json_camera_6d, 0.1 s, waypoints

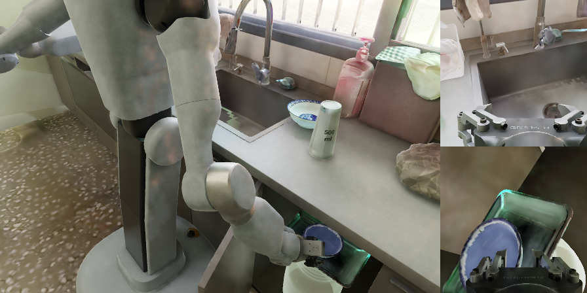R 354 371 1011, 63 36 69, -12 92 -36, 37. L -210 -355 1266, 75 24 61, 41 55 -72, 102. Camera 596, 0 -81 -59
{"right": {"position": [0.354, 0.371, 1.011], "rotation": [0.768, -0.144, -0.625, -0.123, 0.923, -0.364], "gripper": 0.037}, "left": {"position": [-0.210, -0.355, 1.266], "rotation": [0.518, -0.795, -0.316, 0.412, 0.555, -0.723], "gripper": 0.102}}

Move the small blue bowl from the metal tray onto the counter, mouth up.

{"right": {"position": [0.360, 0.375, 1.018], "rotation": [0.768, -0.140, -0.625, -0.123, 0.925, -0.359], "gripper": 0.000}, "left": {"position": [-0.210, -0.355, 1.266], "rotation": [0.518, -0.795, -0.316, 0.412, 0.555, -0.723], "gripper": 0.102}}
